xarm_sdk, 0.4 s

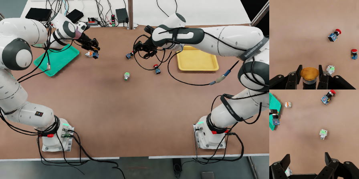R 407 -48 294, 0 57 -82, 1 -82 -57, 80. L 554 269 187, 2 -51 -86, -3 -86 51, 40. Camera -245 -17 1117, 44 0 -90, -1 -100 -1
right.set_servo_cartesian([407.4, -47.6, 294.2, -145.1, -0.2, 0.3])
right.set_gripper_position(768)
left.set_servo_cartesian([554.4, 268.9, 187.0, 149.1, -2.2, -0.9])
left.set_gripper_position(383)

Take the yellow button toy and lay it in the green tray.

right.set_servo_cartesian([410.0, -46.3, 293.4, -145.1, 0.0, 0.5])
right.set_gripper_position(767)
left.set_servo_cartesian([582.6, 401.4, 177.1, 164.7, -0.3, 0.1])
left.set_gripper_position(0)
